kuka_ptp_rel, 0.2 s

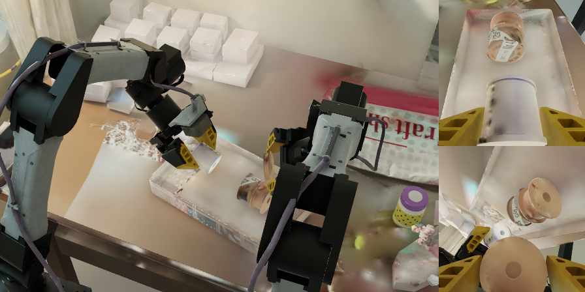R joints 1 89 67 -56 -37 69, 308 -125 150, 16 60 -78, -86 -30 -40, 57. L joints -12 118 84 -59 52 97, 335 25 90, -20 -76 -62, -96 27 -2, 48. Camera -385 -273 1052, 60 22 -77, 34 -94 0

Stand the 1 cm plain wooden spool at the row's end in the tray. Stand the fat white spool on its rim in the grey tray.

R: PTP_REL {A1 -2.96, A2 0.45, A3 -2.14, A4 0.04, A5 -1.57, A6 4.16}
R: GRIP(41.5)
L: PTP_REL {A1 -0.91, A2 2.76, A3 -1.54, A4 6.04, A5 5.09, A6 -2.45}
L: GRIP(33.0)
